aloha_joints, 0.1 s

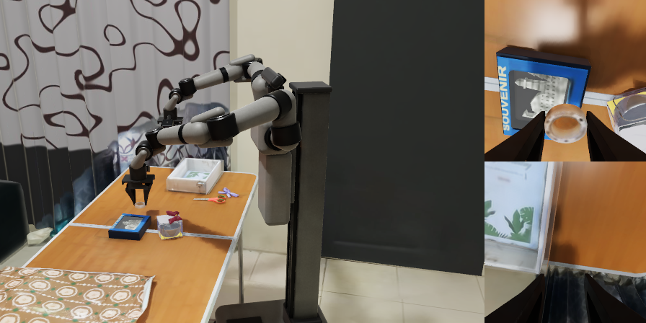R joints -81 91 -75 -113 7 20 -75, 387 -382 169, 0 1 -100, 99 -17 0, 34. L joints -82 32 -79 -92 9 40 -68, 516 76 94, 0 0 -100, -99 17 0, 35. Torso joints 509. Base. Camera 439 1741 838, -16 -93 -34, -99 17 0
[-1.425, 0.553, -1.381, -1.613, 0.158, 0.701, -1.190, 0.39, -1.407, 1.591, -1.304, -1.966, 0.128, 0.355, -1.317, 0.38, 0.509, 0.000, 0.000, 0.000]

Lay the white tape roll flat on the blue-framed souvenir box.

[-1.396, 0.519, -1.353, -1.490, 0.118, 0.648, -1.234, 0.32, -1.407, 1.591, -1.304, -1.966, 0.128, 0.355, -1.317, 0.38, 0.509, 0.000, 0.000, 0.000]
